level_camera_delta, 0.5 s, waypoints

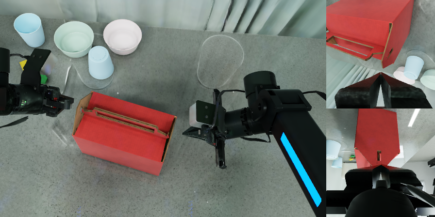R 111 644 224, -76 65 2, -3 -1 -100, 0. L -155 622 285, 58 73 35, -81 47 36, 0. Camera 853, 8 91 40, 100 -8 0

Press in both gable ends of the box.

R500500500 L485523496557536527500
